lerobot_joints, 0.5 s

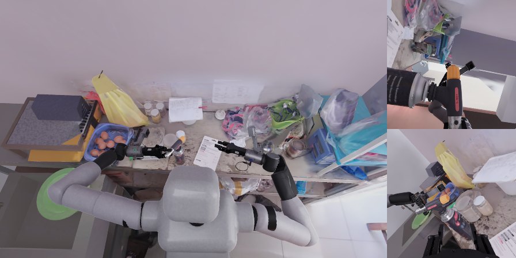R joints -17 50 12 -125 85 44 26, 355 -105 247, 39 91 -15, 65 -39 -65, 44. L joints -99 76 132 -99 -135 62 -54, 314 145 238, -3 -100 6, 22 5 97, 21. Camera -84 -4 1178, 49 3 -87, 2 -100 -2
{"right_j1.pos": -17.0, "right_j2.pos": 50.4, "right_j3.pos": 11.7, "right_j4.pos": -124.6, "right_j5.pos": 85.1, "right_j6.pos": 44.3, "right_j7.pos": 26.0, "right_grip.pos": 63, "left_j1.pos": -99.0, "left_j2.pos": 75.7, "left_j3.pos": 131.6, "left_j4.pos": -98.7, "left_j5.pos": -134.8, "left_j6.pos": 62.3, "left_j7.pos": -54.5, "left_grip.pos": 31}

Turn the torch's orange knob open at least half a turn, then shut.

{"right_j1.pos": -17.0, "right_j2.pos": 50.4, "right_j3.pos": 11.7, "right_j4.pos": -124.6, "right_j5.pos": 85.1, "right_j6.pos": 44.3, "right_j7.pos": 26.0, "right_grip.pos": 65, "left_j1.pos": -97.7, "left_j2.pos": 74.8, "left_j3.pos": 131.6, "left_j4.pos": -97.9, "left_j5.pos": -133.5, "left_j6.pos": 61.3, "left_j7.pos": -56.2, "left_grip.pos": 0}
